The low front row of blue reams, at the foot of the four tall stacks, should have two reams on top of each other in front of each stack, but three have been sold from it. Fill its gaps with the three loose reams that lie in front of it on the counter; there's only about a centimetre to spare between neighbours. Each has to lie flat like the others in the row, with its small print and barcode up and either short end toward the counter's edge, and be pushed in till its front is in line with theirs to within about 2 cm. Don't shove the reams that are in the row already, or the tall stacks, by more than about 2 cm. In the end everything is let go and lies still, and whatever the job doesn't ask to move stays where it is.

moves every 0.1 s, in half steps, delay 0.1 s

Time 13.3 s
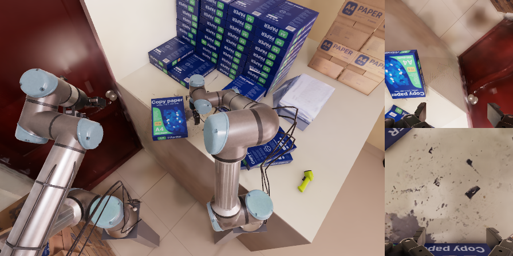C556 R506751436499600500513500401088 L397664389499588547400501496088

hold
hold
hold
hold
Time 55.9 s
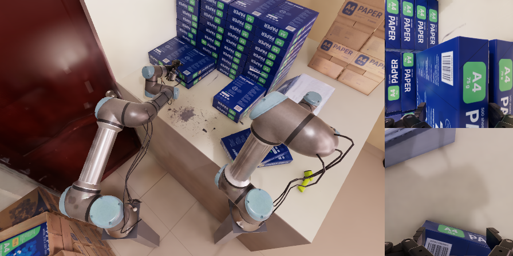C556 R641753412500600500540500408088 L481745540560549563466587464088

R517494507 L479494480
R521488508 L478498476
R526482510 L475492474
R531476513 L472488471
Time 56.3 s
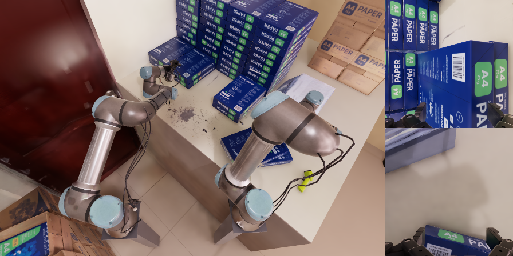C556 R644752413500600500540500408088 L479742537560549563466587465088

R534474514 L471486469
R537472516 L471484467
R537472516 L471484467
R529478512 L478490476
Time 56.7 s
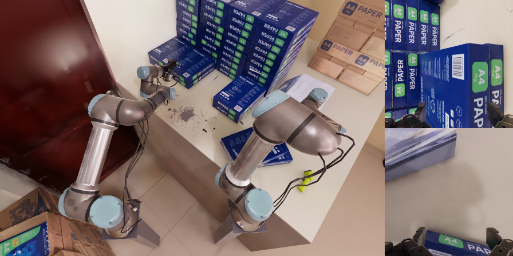C556 R648748415500600500540500408088 L475739534560549563466587465088

R520486508 L484498482
R512492505 L488504489
R507496502 L494508494
R504498501 L494510496
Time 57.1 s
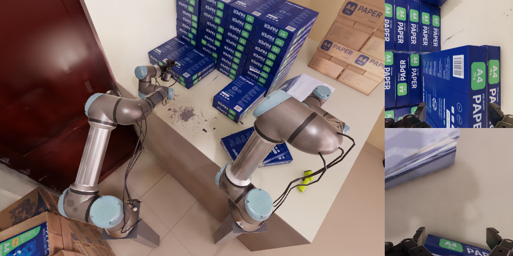C556 R650747416500600500540500408088 L474737532560549563466587465088

L497512497
L497512497
L497510499
L498506501
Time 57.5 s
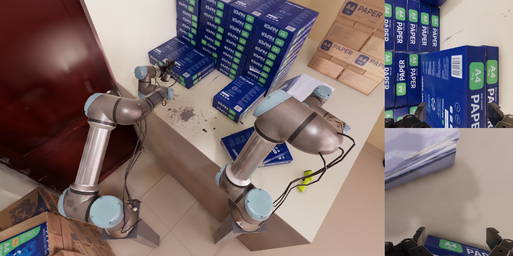C556 R650747416500600500540500408088 L473738532560549563466587464088

hold
hold
hold
hold
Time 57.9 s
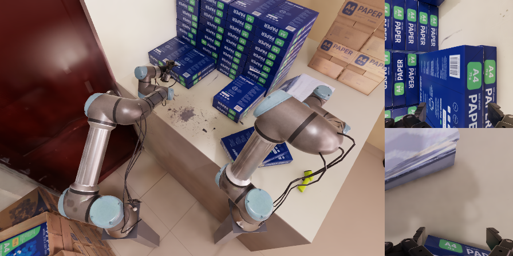C556 R650747416500600500540500408088 L473739532560550563466587464088

hold
hold
hold
hold
hold
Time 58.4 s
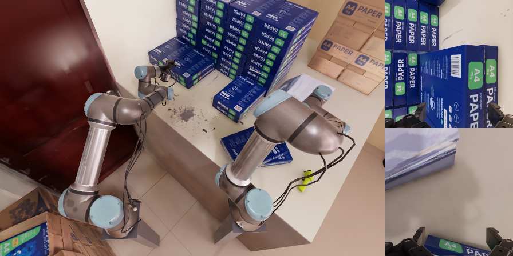C556 R650747416500600500540500408088 L473738532560550563466587464088

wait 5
L510504493
L535510478500504500500
L575522451502508499500
L622532417503512497500
L667538377505516496500
L703544334506520494500
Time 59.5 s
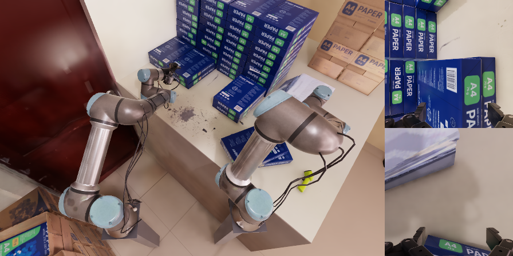C556 R650747416500600500540500408088 L481742527562549562465587465088

L667534358504516494500
L681538324506520494500
L690538286508522491500
L653528321506518494500
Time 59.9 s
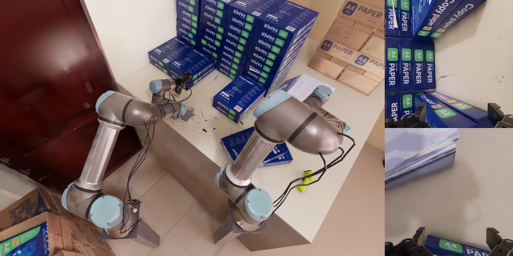C556 R650747416500600500540500408088 L505748506568546557464589471088

L663528275508522491500
L616516331506516494500
L627516281506522492500
L629512234507526489500
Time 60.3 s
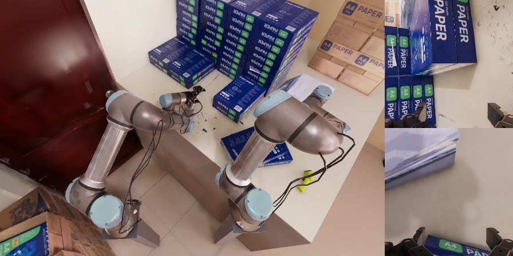C556 R650747416500600500540500408088 L521752484573543553465590475088

L603508276505520490500
L597500234505524488500
L565496303503518491500
L558488263503522489500
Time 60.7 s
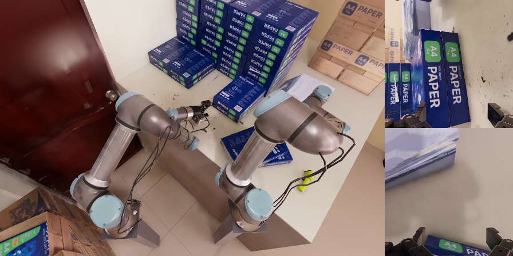C556 R650747416500600500540500408088 L536754452580538546467592481088

L547480233504524486500
L532480280503520489500
L519470257503522489500
L501460254502522487500
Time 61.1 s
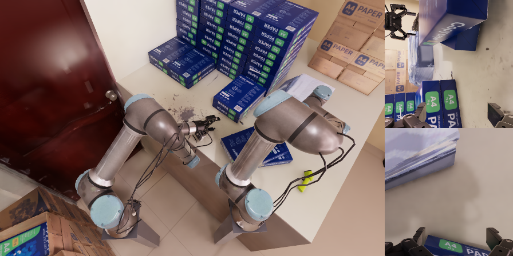C556 R650747416500600500540500408088 L541752427585534539469594485088

L487452244502524487500
L485458301501520489500
L476456314501518489500
L470456340499516490500
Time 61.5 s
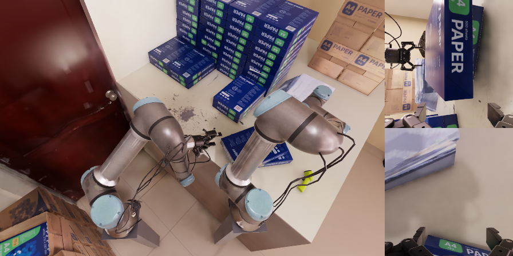C556 R650747416500600500540500408088 L541748396590530531473596488088

L469456359499514490500
L473464391499512492500
L481472426500508494500
L488482457
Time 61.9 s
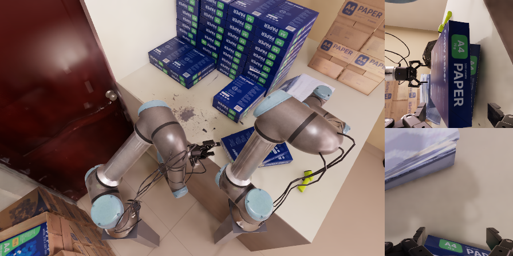C556 R650747416500600500540500408088 L537743380593526525476596490088

L495488478
L499492490
L499494496
L499494498
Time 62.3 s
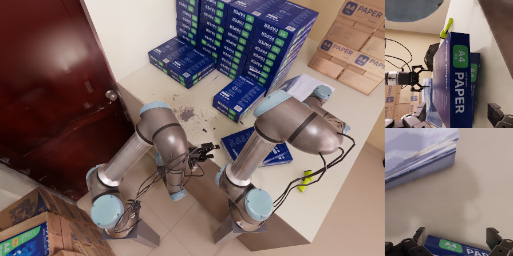C556 R650747416500600500540500408088 L536743378594526524476597490088

L499496498
hold
hold
hold
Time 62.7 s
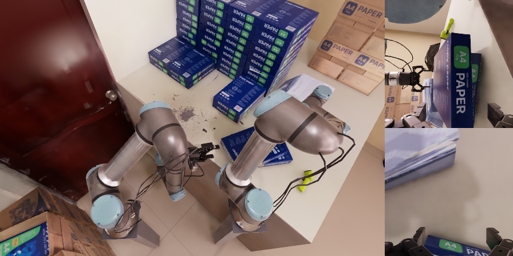C556 R650747416500600500540500408088 L536742378594525524477597490088

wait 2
L510508499
L520514498
L530520497
L536524495
L540528494
L542528493
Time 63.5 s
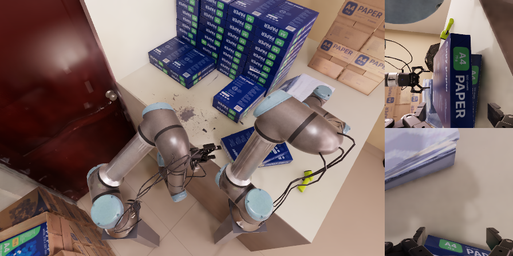C556 R650747416500600500540500408088 L539743377594525524477597490088

L542530493
L542530493
L542530495
L544528494
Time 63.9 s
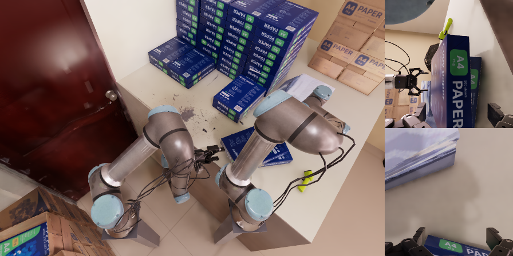C556 R650747416500600500540500408088 L545747376594525524477597490088

L545528496499500503500
L545526496
L546522500
L547520504
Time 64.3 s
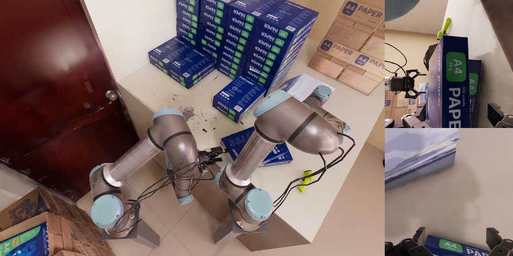C556 R650747416500600500540500408088 L549749376594525524476597490088

L546516506
L547514510
L547512510
L548510512
